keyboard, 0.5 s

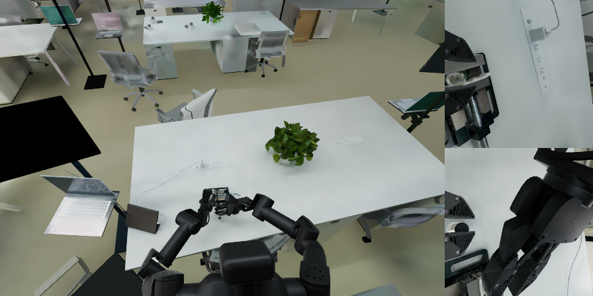R -11 1246 542, -77 64 7, 7 -1 100, 19. L -54 1220 633, 15 57 81, 98 1 -19, 34. Camera 1301, 1 76 65, 100 -2 0

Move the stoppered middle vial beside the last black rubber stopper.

R> d1 f10 z16 L> d5 f12 w4 q1 x1
